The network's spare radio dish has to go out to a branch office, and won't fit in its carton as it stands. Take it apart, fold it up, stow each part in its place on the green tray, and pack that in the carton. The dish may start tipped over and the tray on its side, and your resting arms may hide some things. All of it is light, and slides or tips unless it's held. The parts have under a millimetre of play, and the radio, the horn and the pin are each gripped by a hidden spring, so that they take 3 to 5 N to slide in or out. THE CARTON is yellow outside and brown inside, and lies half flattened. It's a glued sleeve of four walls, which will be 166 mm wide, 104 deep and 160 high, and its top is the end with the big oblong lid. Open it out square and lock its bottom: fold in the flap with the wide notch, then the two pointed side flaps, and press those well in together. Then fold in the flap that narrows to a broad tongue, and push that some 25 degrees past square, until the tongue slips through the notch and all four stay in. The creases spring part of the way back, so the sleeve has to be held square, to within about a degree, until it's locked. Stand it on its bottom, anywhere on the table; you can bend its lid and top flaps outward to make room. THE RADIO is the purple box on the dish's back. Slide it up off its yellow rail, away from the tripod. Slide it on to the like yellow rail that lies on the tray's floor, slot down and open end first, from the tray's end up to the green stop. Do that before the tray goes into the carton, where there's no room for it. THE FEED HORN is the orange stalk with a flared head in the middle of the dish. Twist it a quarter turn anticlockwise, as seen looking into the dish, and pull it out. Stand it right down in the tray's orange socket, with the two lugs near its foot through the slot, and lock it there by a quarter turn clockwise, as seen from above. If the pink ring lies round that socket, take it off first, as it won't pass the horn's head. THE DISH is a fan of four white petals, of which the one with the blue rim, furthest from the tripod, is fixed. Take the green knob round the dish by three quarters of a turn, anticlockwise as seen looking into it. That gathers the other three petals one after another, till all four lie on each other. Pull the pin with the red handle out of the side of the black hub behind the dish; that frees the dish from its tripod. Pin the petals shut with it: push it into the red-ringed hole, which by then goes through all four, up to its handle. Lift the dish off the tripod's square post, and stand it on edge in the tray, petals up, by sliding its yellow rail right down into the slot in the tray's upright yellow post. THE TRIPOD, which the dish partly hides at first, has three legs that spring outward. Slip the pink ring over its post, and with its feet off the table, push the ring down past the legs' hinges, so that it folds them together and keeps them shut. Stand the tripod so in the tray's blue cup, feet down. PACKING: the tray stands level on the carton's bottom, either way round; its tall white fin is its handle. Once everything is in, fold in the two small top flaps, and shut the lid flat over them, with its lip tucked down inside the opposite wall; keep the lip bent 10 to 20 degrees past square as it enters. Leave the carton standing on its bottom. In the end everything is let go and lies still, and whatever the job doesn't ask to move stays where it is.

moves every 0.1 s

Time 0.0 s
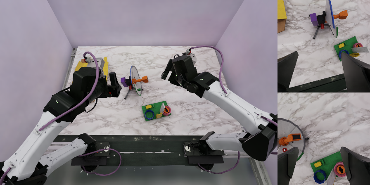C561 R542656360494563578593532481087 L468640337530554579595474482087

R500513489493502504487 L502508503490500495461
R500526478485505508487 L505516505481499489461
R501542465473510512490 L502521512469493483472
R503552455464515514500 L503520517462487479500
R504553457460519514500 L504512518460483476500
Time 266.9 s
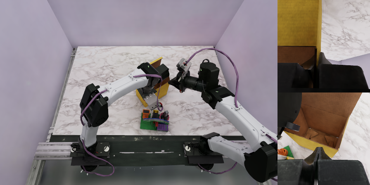C561 R539655352425537554558500581000 L501675354488597522416502446003

L493504504
L493504504
R493499512 L493504504
R487497524501500500500 L493504504
R480496536501500499500 L493504504
R477492543 L493504504
R483489534503501500500 L493504504
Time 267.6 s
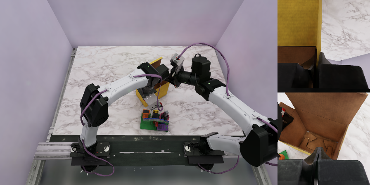C561 R533658361424540552557501582000 L501675354488597522416502446003

R483489535503502501500 L493504504
R482490536 L493504503
R484491531 L493504504
R482494534 L493504504
R481495534502501500500 L493504504
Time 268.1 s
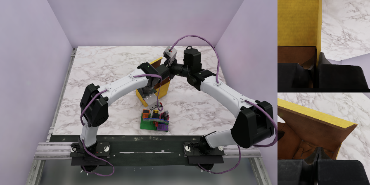C561 R527657372424540552557501582000 L501675354488597522416501447003

R483492530 L493504503
R482494531 L493504503
R483496530 L493504503
R490495523 L493504503
R499496512 L494504503
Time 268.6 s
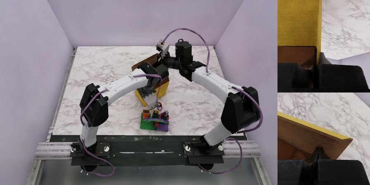C561 R520658381424540551556501583000 L499675354486596522416501446003

R515498492 L497504502
R523499481 L498503501
R524499477 L498503501
R525496480 L498503500
R522498484 L498503500
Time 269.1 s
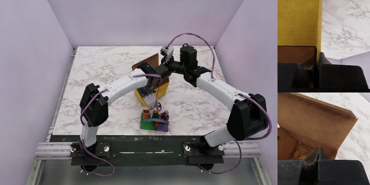C561 R525659375425540553558501582000 L499675354486596523415500448003

R520501485 L498503500
R519502486 L498503500
R517504488 L498503500
R513504491 L498503500
R512505494 L498503500
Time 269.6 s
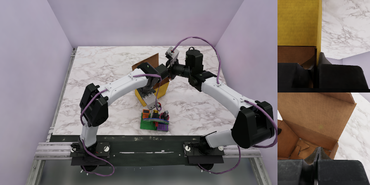C561 R529658371424538553558500582000 L499675354486596523415500448003

R513506496 L498503500
R515506496 L498503500
R517507495 L498503500
R516508495 L498503500
R512507495 L498503500
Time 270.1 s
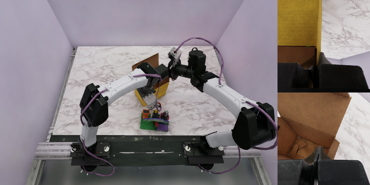C561 R532659371424537554558500582000 L499675354486596523415500448003

R509506495 L498503500
R507504495 L498503500
R506504495 L498503500
R506503495 L498503500
R506503496 L498503500
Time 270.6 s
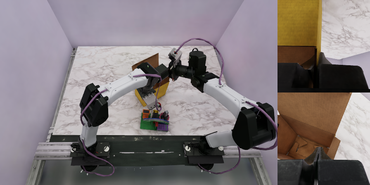C561 R533660371424538553558500582000 L499675354486596523415500448003

R506502496 L498503500
R504501497 L498503500
R501500498 L498503500
L498503500
L498503500
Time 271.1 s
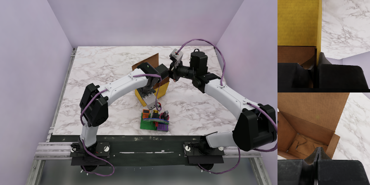C561 R535660370425539553557500582000 L499675354486596523415500448003

L498503500
L498503500
L498503500499498499514
L498503500499498499512
L498503500499498499511
L498503500
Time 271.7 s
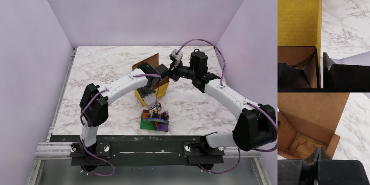C561 R535660370424539553557500582000 L499675354486596522415500448014

L498503500
L498503500
L502503503500498498500
L505503505501498496500
L509492509507498487500
L512481512513498478500
L508470509517498470500
R500500500499500500500 L507458508521498466500
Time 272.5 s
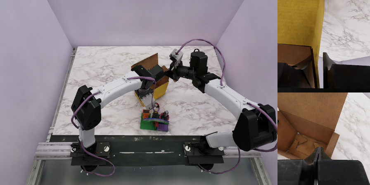C561 R535660370424539553557500582000 L497675354496596527416511447014

R503500502 L504461505520499469500
R506500504499499500500 L503464502518500474500
R510500506 L502462496513500482500
R514501510 L500459489507500490500
R516501513 L502450488506500491500
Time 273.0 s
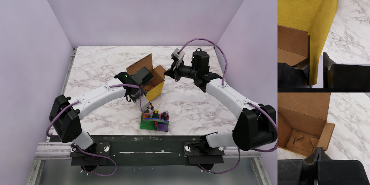C561 R537660370423538551556502583000 L492672351509593536420528447014

R516503514 L502444486505499491500
R515503513 L507441489507494484500
R512502511501500499500 L511440493508488477500
R507501507500499499500 L510448495506478468500
R504502504 L510452496504471461500
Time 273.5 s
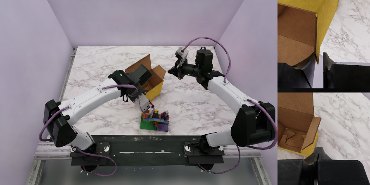C561 R542661374425539553558501581000 L491663347514592537429535439014

R505498493498499499500 L510456498503466454500
R507496483497499499500 L510459501503463451500
R510491473497499499500 L508466502501463449500
R512485465 L509468504500464449500
R514488460496500499500 L510469504499465448500
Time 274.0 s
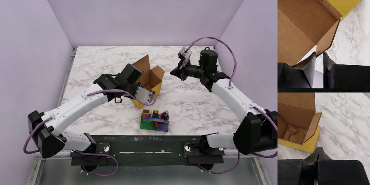C561 R544656368425539553558501581000 L488660345534583545479553418014

R515497459492502499500 L510468504499467447500
R512508459480507498517 L509470504499469448500
R509517457470511498517 L506472503499472449500
R505521458459519496516 L504473503498474451500
R503517460454525494500 L502474504498476451500
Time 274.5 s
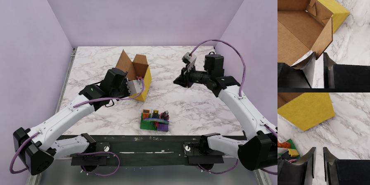C561 R547656354430552549565518574016 L483662344548568555534543417015

R500510464456530490500 L501475503498477451500
R501513468457534486500 L501477503499479451500
R502519470461540481500 L503476502499483453500
R503521471465544477500 L505472502500486454500
R502519473476548474500 L507467503503491461500
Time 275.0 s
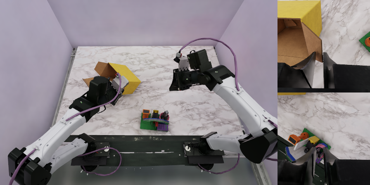C561 R541657343455580540588531537017 L476669342555554564570512430015

R501516477486552472500 L507460505507494467500
R492515475500548473500 L511454507511498475500
R484513474511544475500 L513454508512500481500
R476517466521533479500 L514458507512501486500
R472518461527524483500 L512461507512501489500
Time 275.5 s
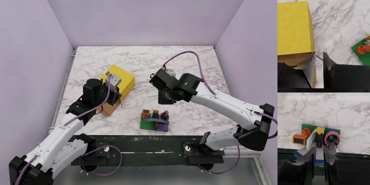C561 R526663326493587548600507503017 L475668342559546566576498435015

R477517465529519489500 L510462507512501490500
R484516470529516493500 L510463507512502491500
R496512484524515495500 L509465506512502491500
R503508493519513495500 L508471506510501493500
R509503504514510495500 L506478506507501496500
